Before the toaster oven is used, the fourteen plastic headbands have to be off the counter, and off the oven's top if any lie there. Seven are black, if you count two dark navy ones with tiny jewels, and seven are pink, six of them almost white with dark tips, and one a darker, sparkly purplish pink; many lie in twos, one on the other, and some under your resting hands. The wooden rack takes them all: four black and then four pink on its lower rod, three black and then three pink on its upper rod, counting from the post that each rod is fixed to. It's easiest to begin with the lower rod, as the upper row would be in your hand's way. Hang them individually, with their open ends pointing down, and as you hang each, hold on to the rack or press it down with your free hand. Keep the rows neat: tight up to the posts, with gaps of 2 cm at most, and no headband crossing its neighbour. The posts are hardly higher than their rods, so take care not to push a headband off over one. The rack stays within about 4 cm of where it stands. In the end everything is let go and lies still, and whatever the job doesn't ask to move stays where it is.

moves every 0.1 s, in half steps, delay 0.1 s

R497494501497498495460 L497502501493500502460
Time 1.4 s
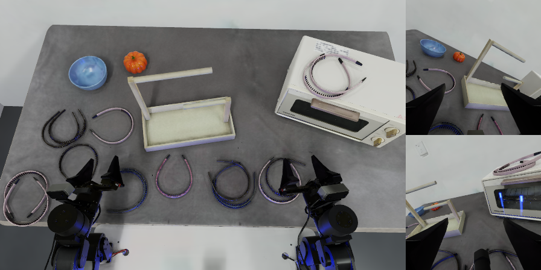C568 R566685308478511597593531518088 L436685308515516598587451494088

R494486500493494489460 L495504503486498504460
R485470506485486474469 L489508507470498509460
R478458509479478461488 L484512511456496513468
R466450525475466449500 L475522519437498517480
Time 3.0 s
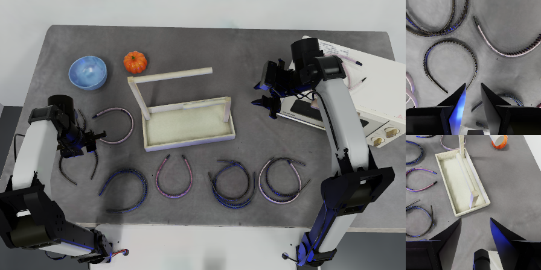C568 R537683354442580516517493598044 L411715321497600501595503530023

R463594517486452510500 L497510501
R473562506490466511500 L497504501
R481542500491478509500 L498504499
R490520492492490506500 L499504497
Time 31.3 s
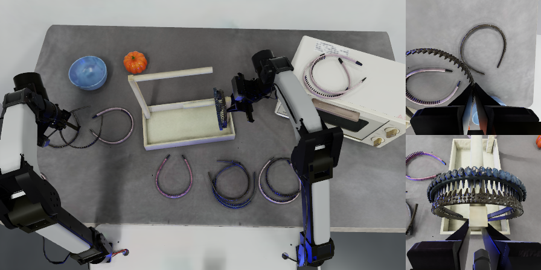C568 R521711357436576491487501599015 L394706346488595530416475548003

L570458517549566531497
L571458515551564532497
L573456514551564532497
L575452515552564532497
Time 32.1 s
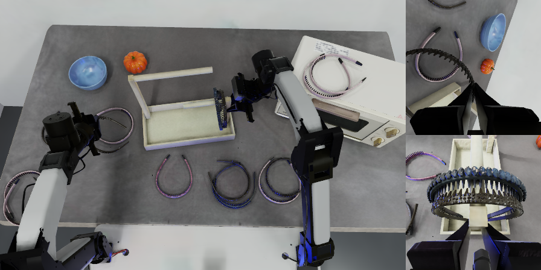C568 R521711357436576491487501599015 L424697344507561579484423561003

L584452501558558534497
L585450497560558535497
L587450493562558535497
L586452489562558535497
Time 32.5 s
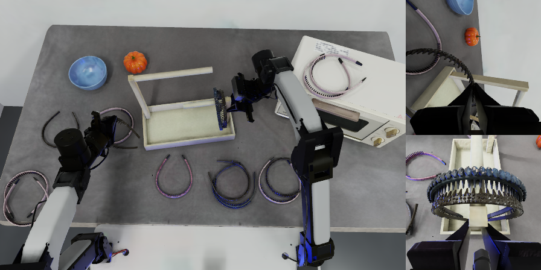C568 R521711357436576491487501599015 L439693342529539587519408535003

L587452485564558534497
L587456479564556534497
L587460474567556533497
L585464472568554531497
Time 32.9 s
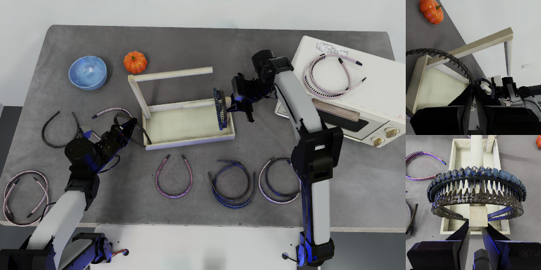C568 R521711357436576491487501599015 L455691338555520581542410494003

L584470469568554529497
L585472478569552527497
L587474487568550525497
L596484503568550523497
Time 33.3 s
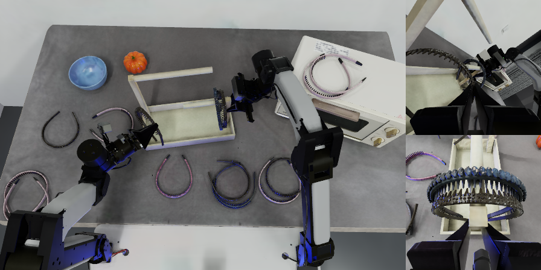C568 R521711357436576491487501599015 L471691334578507562547427450003

L605494514569550521497
L609512520566544518497
L613522521563540515497
L601530515554534510497
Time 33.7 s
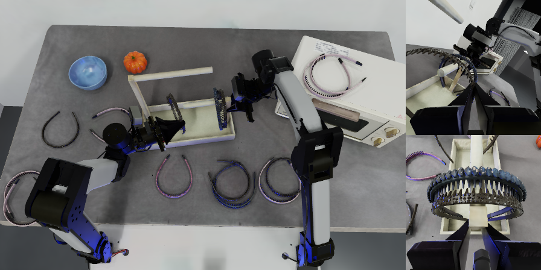C568 R521711357436576491487501599015 L491694339593501537533456417003

L588532508547530505497
L570530500539524503497
L558526496534518501497
L542518495523512499497
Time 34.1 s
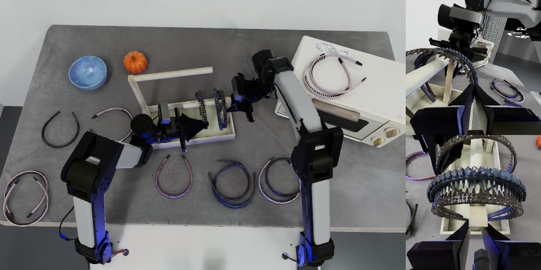C568 R521711357436576491487501599015 L506702341598499520520476405003

L530510497517506499497
L515498499511504497497
L505494497509502497497
L501492498505500497497
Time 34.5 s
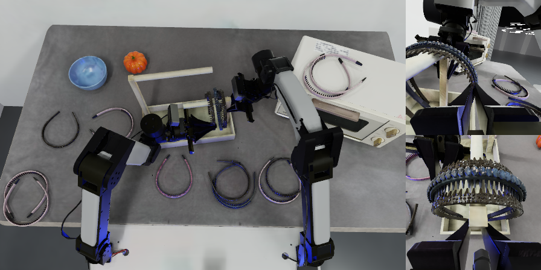C568 R521711357436576491487501599015 L512706341599499515514484402003

L501492498
L501492498
L501492496
L501492498
L501494498
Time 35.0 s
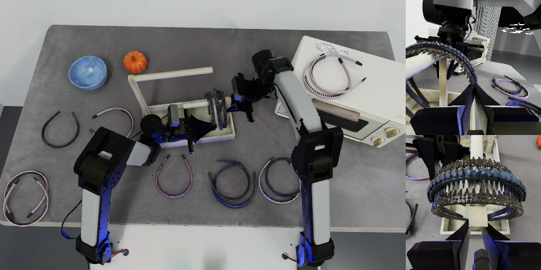C568 R521711357436576491487501599015 L512706340599498515514485402003

L500496500
hold
hold
hold
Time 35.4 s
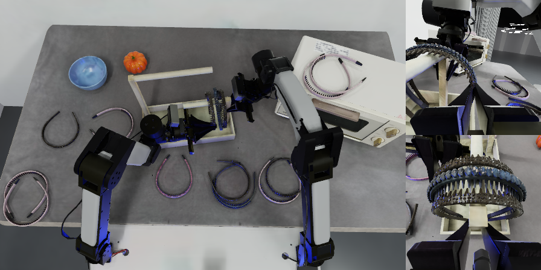C568 R521711357436576491487501599015 L512706340599497515514486402003

L500498500500500500514
L500500500500500500512
L500500500500500500509
hold
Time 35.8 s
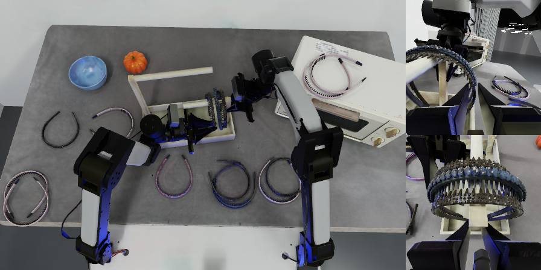C568 R521711357436576491487501599015 L512705340599497515514486402014

hold
hold
L490502499
L478502497
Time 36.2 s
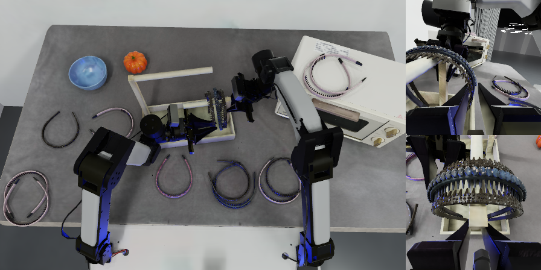C568 R521711357436576491487501599015 L512705340599497515514486402014

L458500499
L444498496498500499500
L423492508477488499500
L410486518458476499500
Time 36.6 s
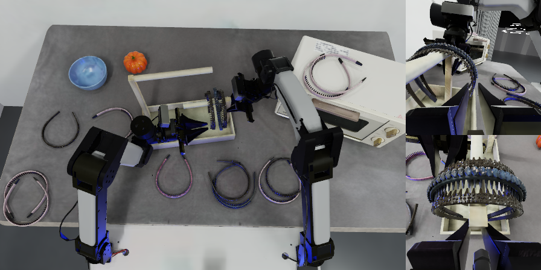C568 R521711357436576491487501599015 L504705340599498517516484403014

L402486528444464496500
L401494530434458495500
L404500527429456491508
L406504523429454487508
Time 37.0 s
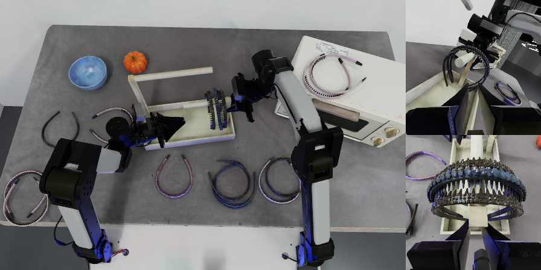C568 R521711357436576491487501599015 L485702344592504538535453419016

L408512522429452485500
L408516522432450484500
L407518520434448482500
L407520520435448480500
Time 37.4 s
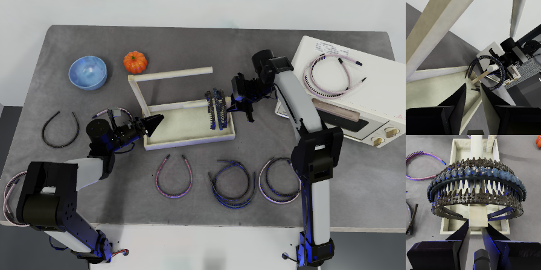C568 R521711357436576491487501599015 L470703347580515558548425454022

L407520520437446479500
L408520518439444480500
L406516517441442480500
L404514515442442478500
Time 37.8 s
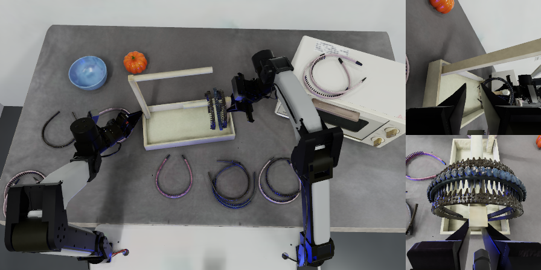C568 R521711357436576491487501599015 L451706351558535574543410509022

L403514512442440478500
L404516508444440479500
L403516506444438477500
L404516502444438477500
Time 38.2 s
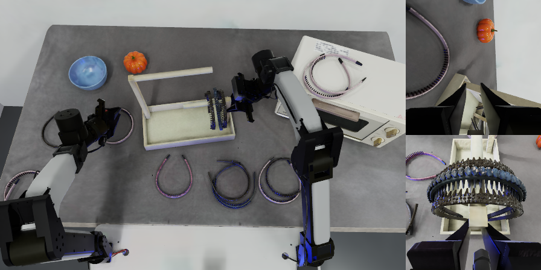C568 R521711357436576491487501599015 L433707354535555576520417551022

L405518500446438480500
L406520498446436480500
L406522496446436480500
L407522494447434482500
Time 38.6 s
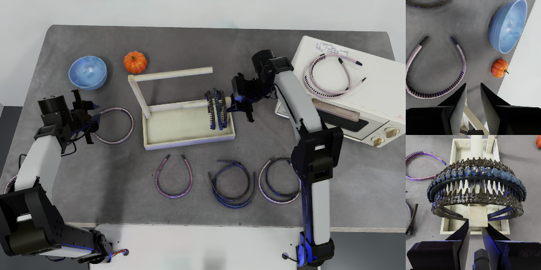C568 R521711357436576491487501599015 L416709356517575564484438577022

L406520492447434482500
L406516490449432483500
L405514487451430484500
L408512484453428484500
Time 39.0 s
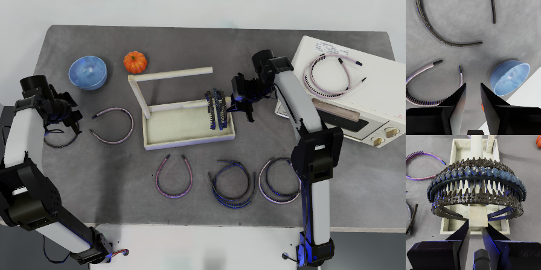C568 R521711357436576491487501599015 L400710358505589546451462578022

L407514482454426485500
L408516478456424485500
L413522471458424488500
L420526463460424489500
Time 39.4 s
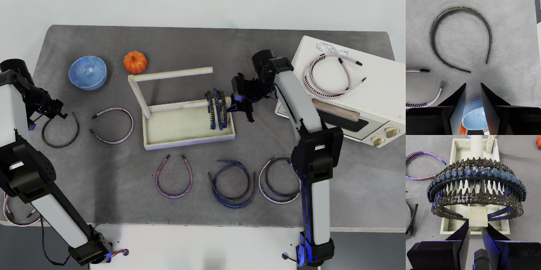C568 R521711357436576491487501599015 L380712359498598521414488550022

L434526457463432492500
L448526453466442493500
L470518458474460496500
L482514465480472497500
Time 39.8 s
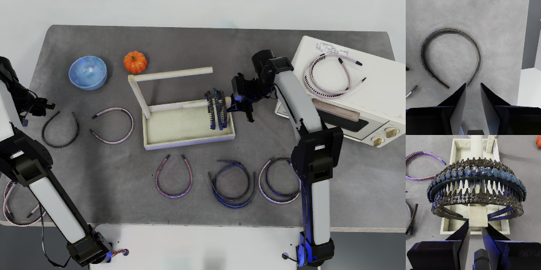C568 R521711357436576491487501599015 L367716355498600502401498514022

L493508477488486498500
L497506482492494499500
L501504485494498500500
L500502487494498500500
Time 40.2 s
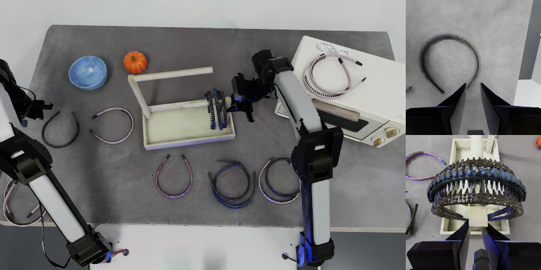C568 R521711357436576491487501599015 L366717352499600497400500506022

L499500491
L499500489
L501504490
L500504494
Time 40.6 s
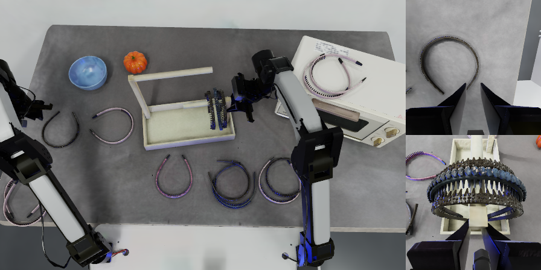C568 R521711357436576491487501599015 L365717352499600496400499506022

L499502496
hold
hold
hold
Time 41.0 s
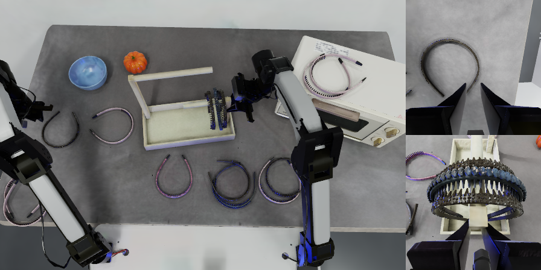C568 R521711357436576491487501599015 L366717351499600495400500506022

hold
L496508501503504499500
L491516501503508499500
L484538505507516498500
L481556506509520497500
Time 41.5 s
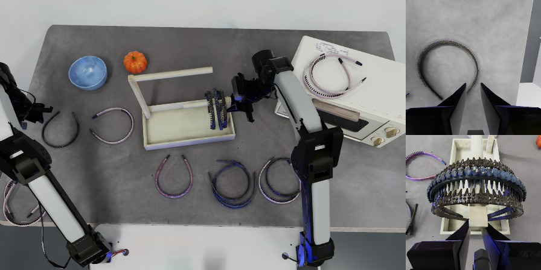C568 R521711357436576491487501599015 L364720350500600495400500508022

L487558508508516496500
L494546511507508498500
L501532509506504500500
L502524507
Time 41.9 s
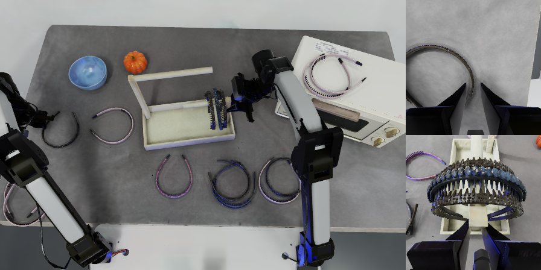C568 R521711357436576491487501599015 L362729350501600497401502514022

L499506508504504501478
L499504508503502499478
L500504506502502501490
L503504503
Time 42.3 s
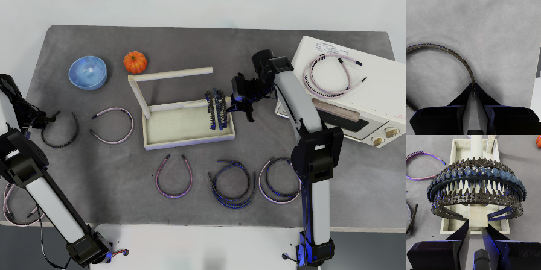C568 R521711357436576491487501599015 L362732350501600498401501515004

L501504503
L501504503
L501496503
L501486503
L501464503
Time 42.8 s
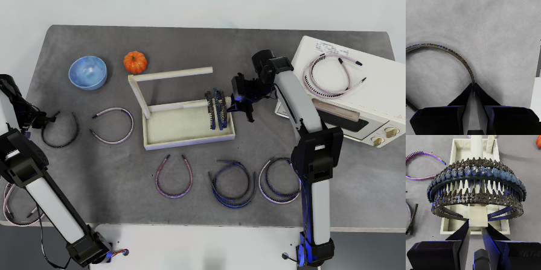C568 R521711357436576491487501599015 L362731351501600498401501515004

L504444499
L506436496
L506436494
L507454492
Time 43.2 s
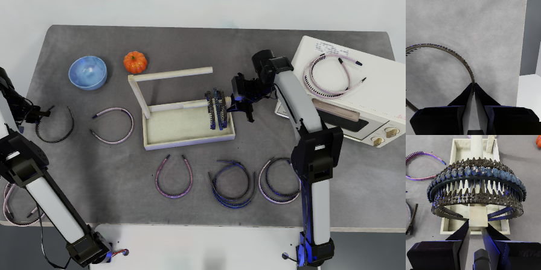C568 R521711357436576491487501599015 L362721352499600500401499515004

L507470492
L506488494
L506496494
L505498497
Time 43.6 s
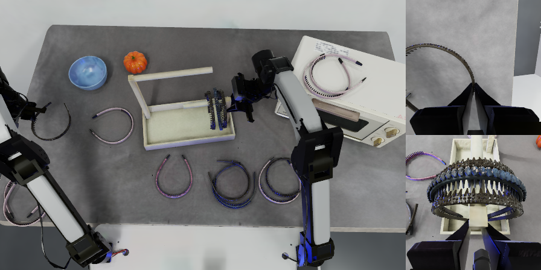C568 R521711357436576491487501599015 L362716351500600499401500515004

L503496499
L503494499
L503496499
L503496499
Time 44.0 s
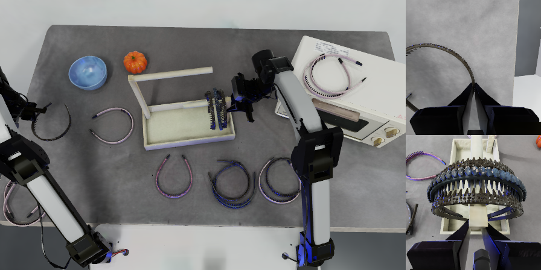C568 R521711357436576491487501599015 L362717351500600498401501515004

hold
hold
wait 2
L508494503502506501497
L513490506504512501497
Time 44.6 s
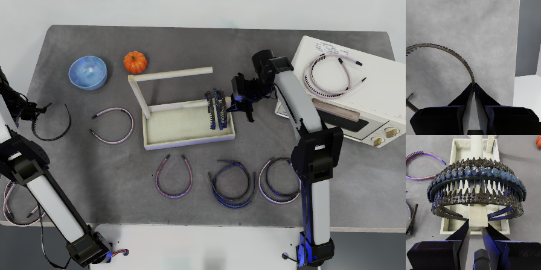C568 R521711357436576491487501599015 L363716351501600498401501516004

L531476515511528504497
L545468517516540508497
L566462516523556512497
L580460512529566514497
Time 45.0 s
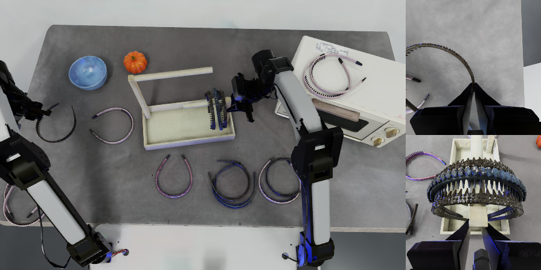C568 R521711357436576491487501599015 L368713351500600501405500530004

L590460509536572518497
L592462508541574522497
L592460508544574525497
L591458511548572527497
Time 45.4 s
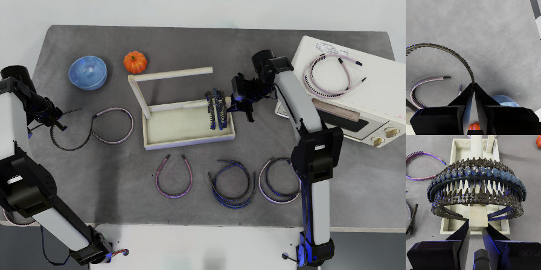C568 R521711357436576491487501599015 L387707349497598520427484566004

L590458509550570527497
L590458507552568526497
L590458507554568527497
L590456507556566527497
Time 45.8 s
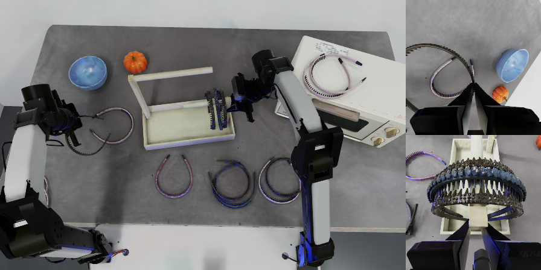C568 R521711357436576491487501599015 L406702346499588547465456583004

L594454504558566530497
L594452502560564528497
L595454500562564529497
L596456498562564529497
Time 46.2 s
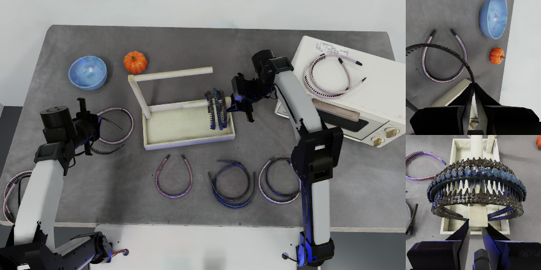C568 R521711357436576491487501599015 L424697344513570570507429570004

L599456495564562530497
L600456491564562528497
L599458487567560527497
L600458485569560527497
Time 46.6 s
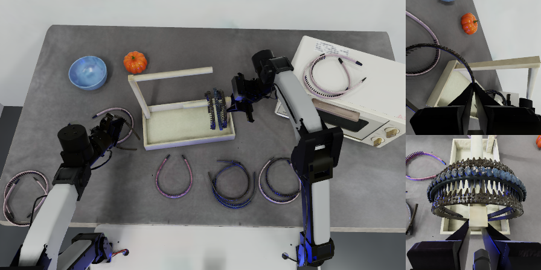C568 R521711357436576491487501599015 L445694340537546581544415528004

L599460482569560527497
L597460480571560528497
L596466479571558526497
L594472479572556524497
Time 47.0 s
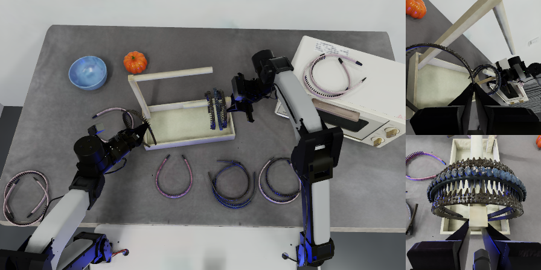C568 R521711357436576491487501599015 L463693335562526574558422479004

L591474486573554522497
L592476491573554520497
L594486504576554519497
L599496514577556515497
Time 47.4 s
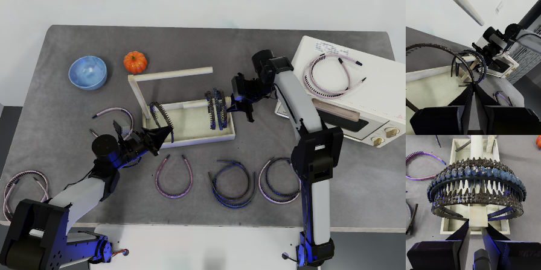C568 R521711357436576491487501599015 L481694334583512555552446434004

L599520520576552513497
L598540522575552510497
L578548511564542504497
L563548502554534501497
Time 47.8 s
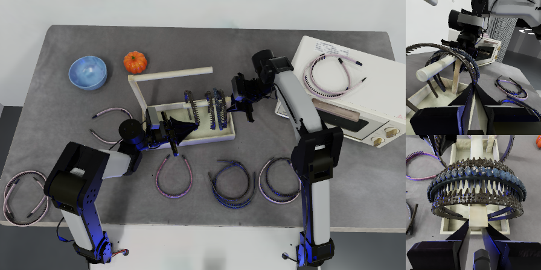C568 R521711357436576491487501599015 L499703339596503528528482406004

L542530495538522500497
L529516495525512500497
L514500496515504499497
L505496497509502497497
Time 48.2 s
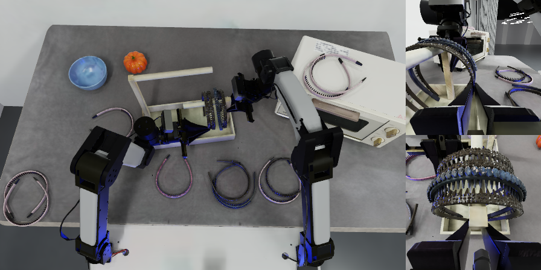C568 R521711357436576491487501599015 L507710340599500515515500401004

L501492498505500497497
L501492498
L499492497
L501492498
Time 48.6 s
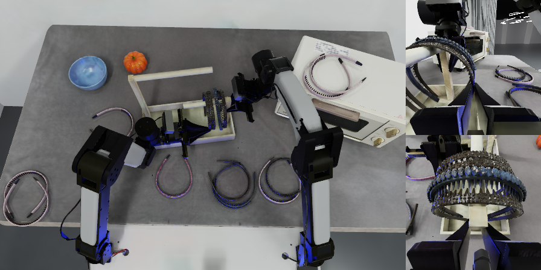C568 R521711357436576491487501599015 L507710339599500515515501401004

L500492500
L500494500
L500496500
hold
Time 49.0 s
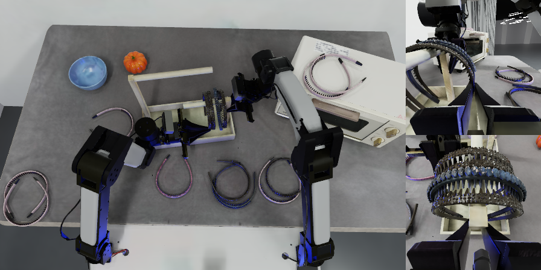C568 R521711357436576491487501599015 L507709339599499515515502401004

hold
hold
L500500500500502500514
L500500500500502500512
L500500500500500500508
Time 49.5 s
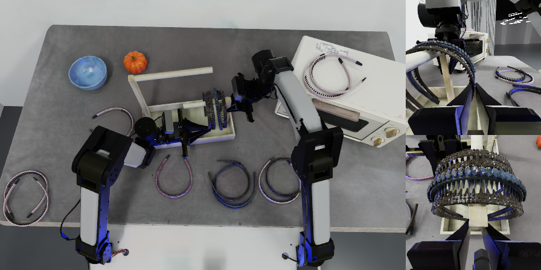C568 R521711357436576491487501599015 L508709339599499515515503401010

hold
hold
hold
L488500498
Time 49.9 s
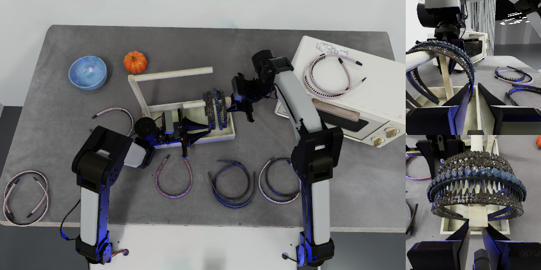C568 R521711357436576491487501599015 L507709339599499515515503401014

L475500498
L453498497
L438494496502498501500
L429472510506484508500
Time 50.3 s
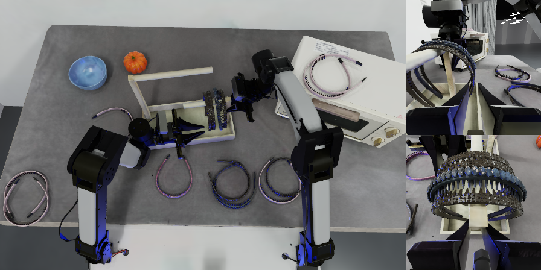C568 R521711357436576491487501599015 L501709339599499516516502401014

L426452526509470516500
L427450530513460525500
L428468527509454535500
L424490513506456544508
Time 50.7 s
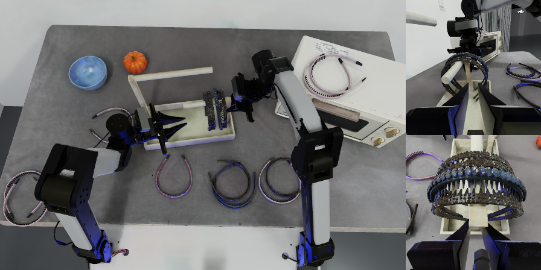C568 R521711357436576491487501599015 L489700342595505531530510405014

L418504504504460550508
L413522490499466554505
L410530480496470558500
L406536471489478564500
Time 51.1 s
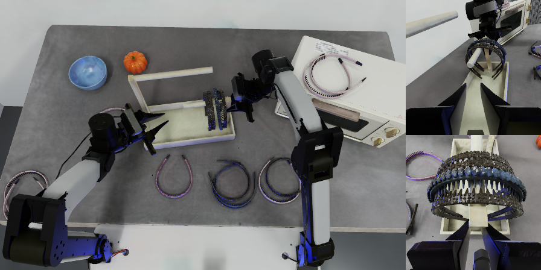C568 R521711357436576491487501599015 L472697343576531557550528418022

L406538466486482567500
L404534459481490570500
L403532455475496570500
L403522463464506570500
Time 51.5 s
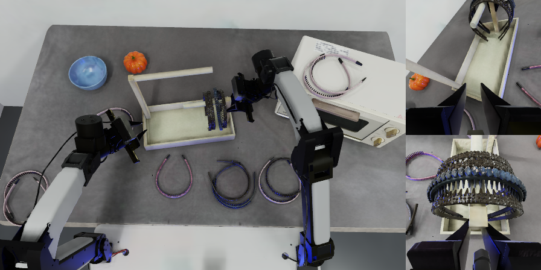C568 R521711357436576491487501599015 L454701337550562560545541421022

L404516472458514570500
L405512494449522563500
L409514508442526559500
L415520516439532549500
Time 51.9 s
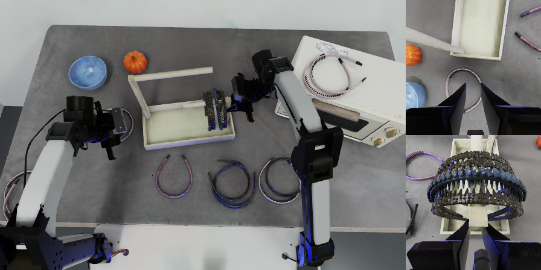C568 R521711357436576491487501599015 L436702337521590537522533408022

L420530513438534540500
L443548500451526526500
L465558490467520516500
L487548489483512507500
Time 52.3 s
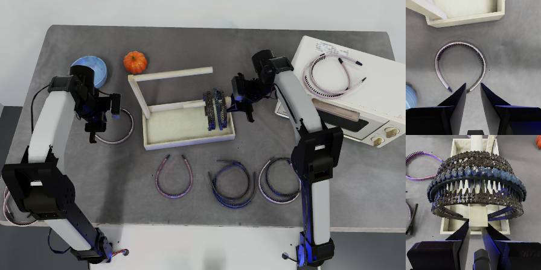C568 R521711357436576491487501599015 L423709342502600504502504400022

L494536494493506502500
L499518496
L501508496
L501502496
